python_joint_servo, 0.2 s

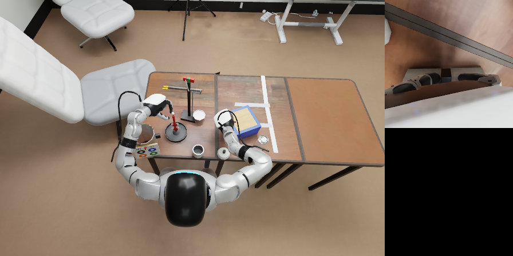R joints -47 -62 89 -9 -38 35 11, 406 -185 53, 15 -22 -96, 91 40 5, 26, tips -20 115 169, -21 153 173, -20 111 95, -39 113 88, -57 125 83. L joints -30 47 -16 4 16 8 -49, 396 111 174, -10 -50 -86, 95 -29 7, 24, tips 5 117 169, 5 153 171, 13 112 98, 34 115 95, 53 125 92. Camera -173 -20 1067, 49 1 -87, 4 -100 0
right.servo_j([-0.817, -1.079, 1.554, -0.152, -0.655, 0.603, 0.199])
right.gripper.move(0.026)
right.move_thumb(-0.020, 0.115, 0.169)
right.move_index(-0.021, 0.153, 0.173)
right.move_middle(-0.020, 0.111, 0.095)
right.move_ring(-0.039, 0.113, 0.088)
right.move_little(-0.057, 0.125, 0.083)
left.servo_j([-0.520, 0.824, -0.283, 0.066, 0.282, 0.135, -0.863])
left.gripper.move(0.024)
left.move_thumb(0.005, 0.117, 0.169)
left.move_index(0.005, 0.153, 0.171)
left.move_middle(0.013, 0.112, 0.098)
left.move_ring(0.034, 0.115, 0.095)
left.move_little(0.053, 0.125, 0.092)

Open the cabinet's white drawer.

right.servo_j([-0.801, -1.072, 1.560, -0.127, -0.652, 0.595, 0.184])
right.gripper.move(0.033)
right.move_thumb(-0.019, 0.116, 0.169)
left.gripper.move(0.030)
left.move_index(0.005, 0.152, 0.171)
